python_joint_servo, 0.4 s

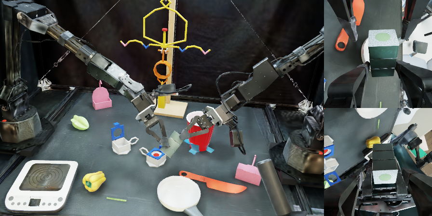R joints 2 -12 54 107 23 99, -100 -82 150, -41 74 -54, -83 -5 56, 60. L joints -6 11 22 -62 18 28, -120 -40 132, -36 -68 -64, -82 -9 56, 36. Camera -808 -98 618, 88 9 -47, 12 -99 4
right.servo_j([0.036, -0.214, 0.935, 1.867, 0.395, 1.721])
right.gripper.move(0.060)
left.servo_j([-0.104, 0.196, 0.383, -1.082, 0.314, 0.489])
left.gripper.move(0.036)

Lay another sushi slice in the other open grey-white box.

right.servo_j([0.038, -0.215, 0.918, 1.874, 0.395, 1.716])
left.gripper.move(0.000)
